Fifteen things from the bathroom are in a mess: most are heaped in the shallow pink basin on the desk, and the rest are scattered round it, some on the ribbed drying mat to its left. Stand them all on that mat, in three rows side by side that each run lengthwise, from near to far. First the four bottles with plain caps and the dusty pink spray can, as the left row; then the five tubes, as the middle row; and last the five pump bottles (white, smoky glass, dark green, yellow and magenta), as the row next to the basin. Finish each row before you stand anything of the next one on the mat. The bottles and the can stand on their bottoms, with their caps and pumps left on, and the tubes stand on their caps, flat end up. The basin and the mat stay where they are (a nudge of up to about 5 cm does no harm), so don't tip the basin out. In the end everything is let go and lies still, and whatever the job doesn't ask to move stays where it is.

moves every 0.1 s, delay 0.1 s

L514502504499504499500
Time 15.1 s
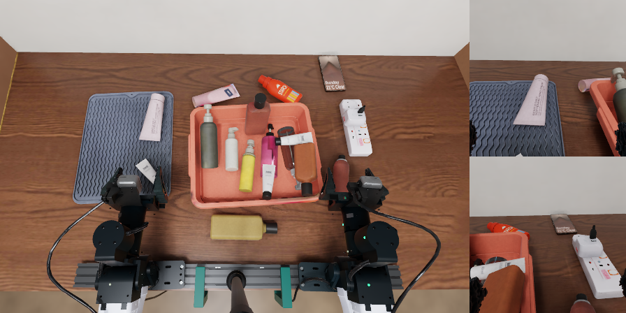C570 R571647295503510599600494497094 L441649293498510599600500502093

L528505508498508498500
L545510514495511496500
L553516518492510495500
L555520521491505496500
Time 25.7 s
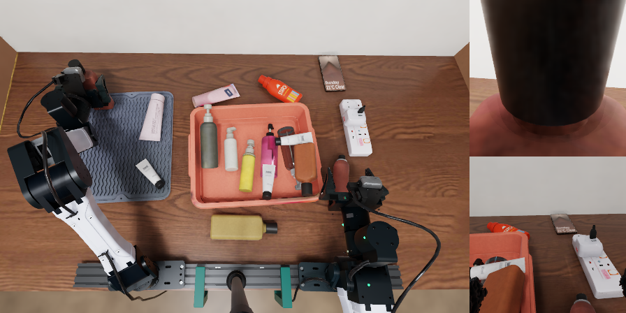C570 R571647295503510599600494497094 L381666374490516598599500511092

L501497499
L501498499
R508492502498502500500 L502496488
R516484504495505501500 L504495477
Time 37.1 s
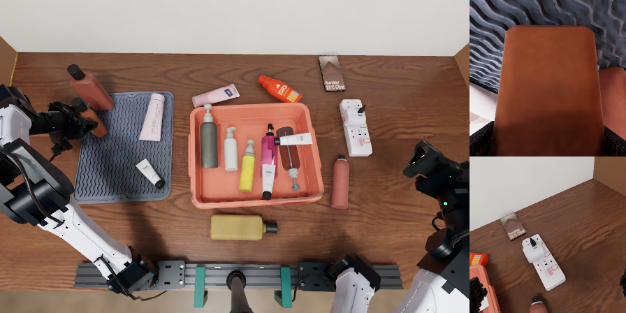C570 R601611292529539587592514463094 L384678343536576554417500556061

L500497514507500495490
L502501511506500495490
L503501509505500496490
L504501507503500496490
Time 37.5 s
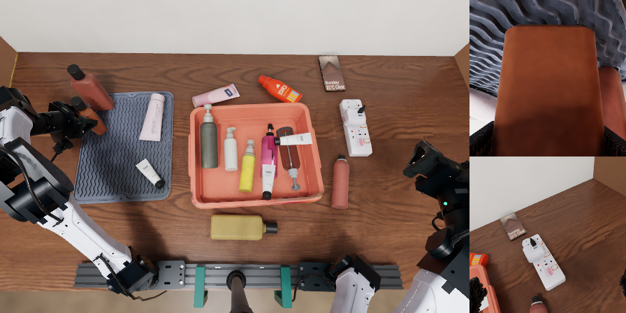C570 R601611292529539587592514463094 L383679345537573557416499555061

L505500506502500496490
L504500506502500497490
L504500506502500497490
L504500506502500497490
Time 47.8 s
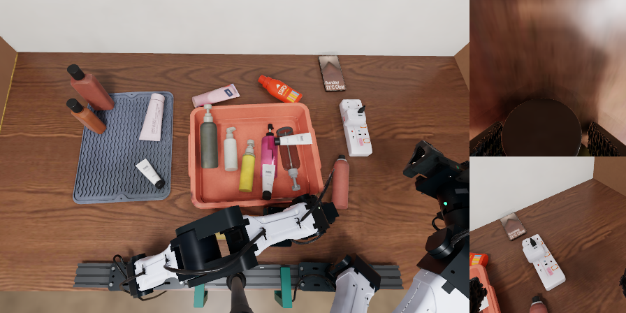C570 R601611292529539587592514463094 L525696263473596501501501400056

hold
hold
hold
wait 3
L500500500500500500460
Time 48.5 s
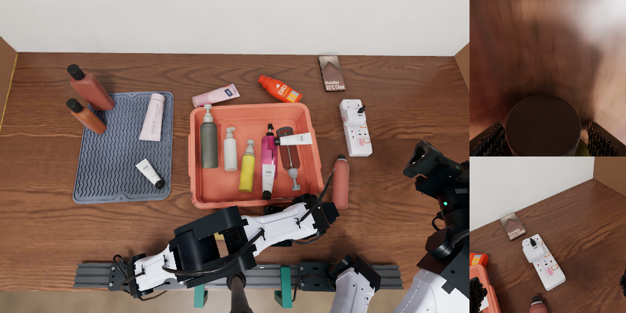C570 R601611292529539587592514463094 L525695263474597501501502400056

L500500500500500500460
L500500500499500500466
L500500499499500500469
L500500499499500500469
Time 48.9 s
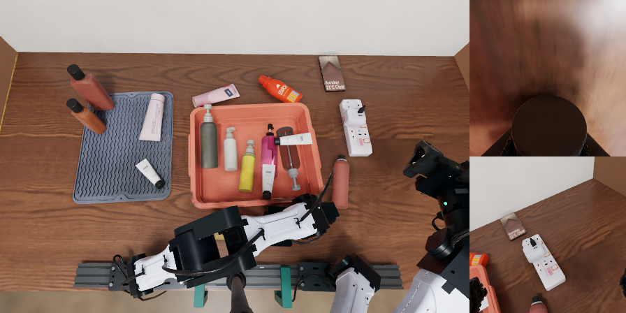C570 R601611292529539587592514463094 L525695263474597502501502400032

L500500500499500500469
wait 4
L501493500
L501486500
L502475501
L503463501
L508457502502499497490
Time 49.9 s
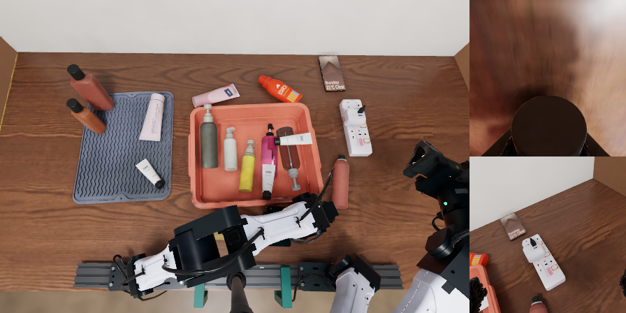C570 R601611292529539587592514463094 L523693263471596499501500400032

L510455502503499495490
L509465502503499495490
L506475502502499497490
L505483501
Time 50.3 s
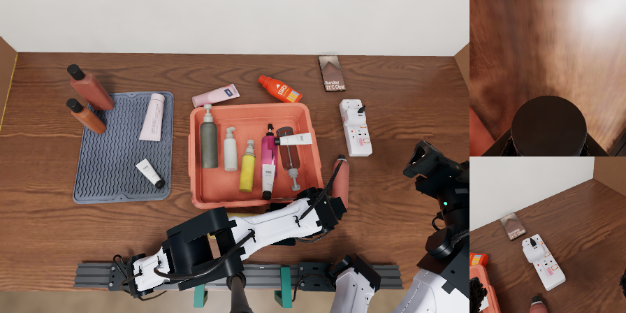C570 R601611292529539587592514463094 L524684263473596500501500400032

L504487501
L504489501
L504489501
L504489501
L504489501
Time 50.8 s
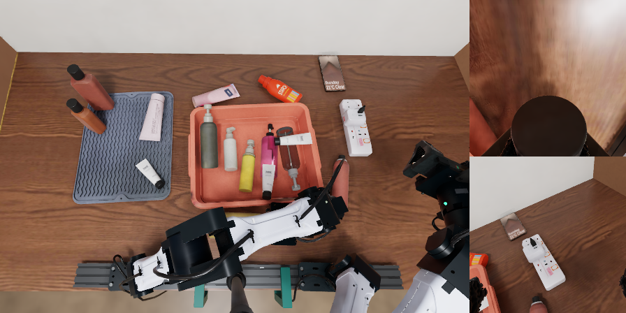C570 R601611292529539587592514463094 L524682263473596500501500400032

L504492501
L502494500
L501496500
L501496500
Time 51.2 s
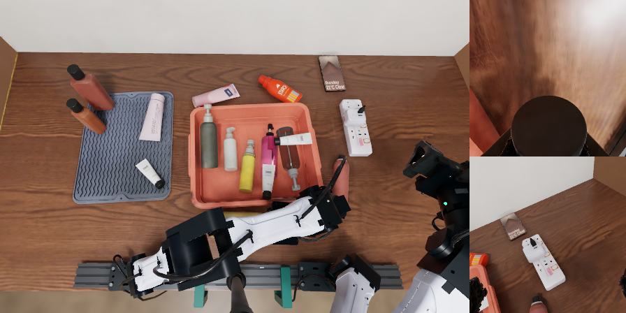C570 R601611292529539587592514463094 L525681263474597500501500400032

L501497500
hold
hold
hold
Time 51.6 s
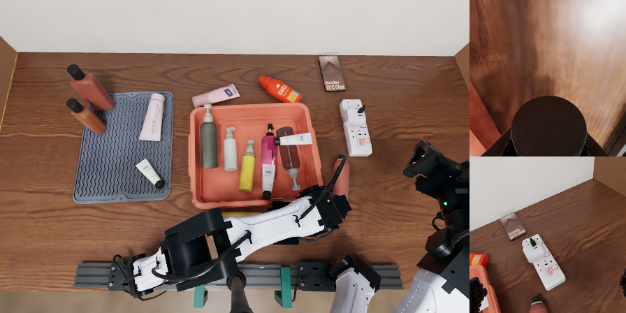C570 R601611292529539587592514463094 L525680263475597500502501400032

hold
R497513498497500502475 L490491502500498500490
R493526497493499503475 L481481503500496500490
R488551494487498505489 L469470505499492500490
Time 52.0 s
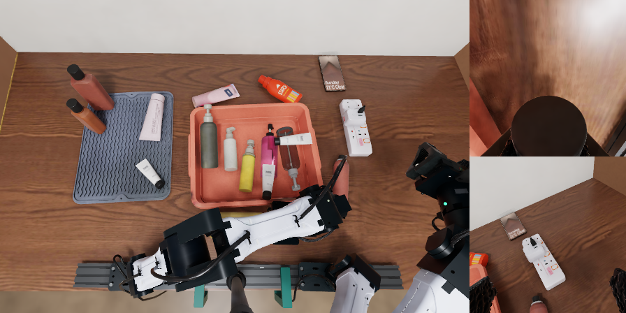C570 R600612292529540587592514463075 L525678263475597500502501400032

R483570492481497506500 L459467507498488501490
R481581491478495505500 L447465509497483500490
R481583490476495504500 L441464510497479498490
R481585489474493502500 L436465512497474494490
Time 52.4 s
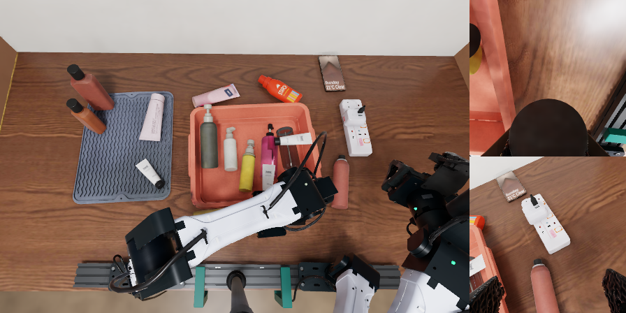C570 R594632290521557579593514465069 L512663267478598499516502401032

R480586488473492500500 L435467515497470491490
R480583488474490498500 L435477519499465487490
R481582488475489497500 L436485522500462485490
R485568490479490496500 L441495525504461482490
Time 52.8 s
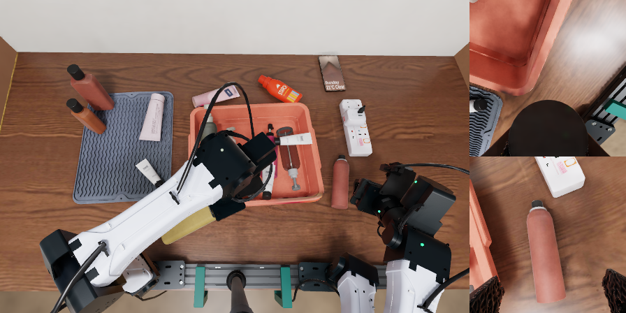C570 R586658287511577563596508474069 L488648275493600498550502414032

R488557490483491496500 L446502528507462480490
R494535492489494497500 L449506529510463480490
R498519493494497497500 L449507529511464481490
R499509495497498498500 L447508531514465482490
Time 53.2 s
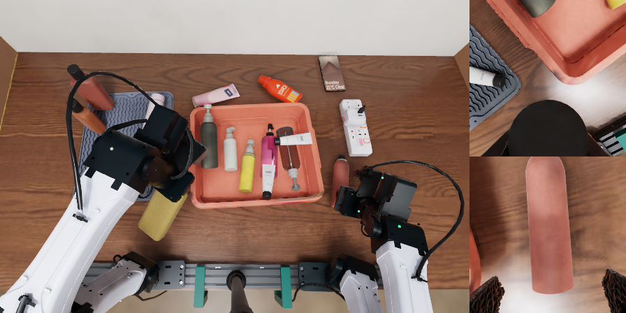C570 R582673285508586550598502481069 L465643286511598517585500447032

R499508496 L446508533517466482490
R499508496 L443509535520470484490
R498508496 L442509536523473485490
R498507497 L441509538524478488490
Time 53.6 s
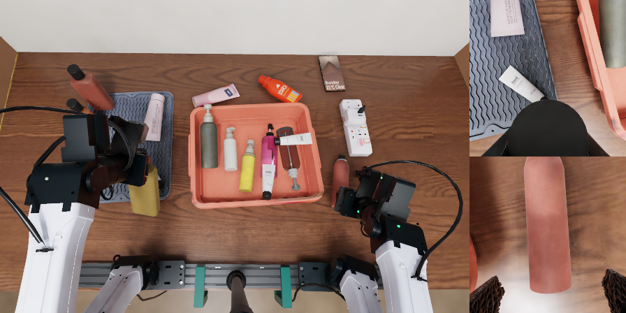C570 R582674285508586549598501482069 L441642298509586550599497487032

R499505498 L441509538525482490490
R500502499 L442510539526488493490
L442511539526492495490
L443514539525498498490
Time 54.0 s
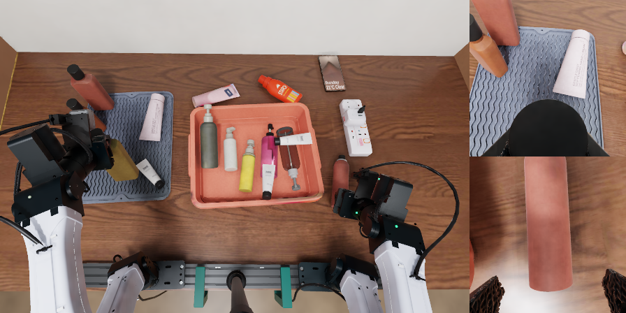C570 R582675284508587549599500483069 L415639311492562578599496513032

L444518538523501499490
L450520535520505501490
L455521533519508503490
L473527524513509501490
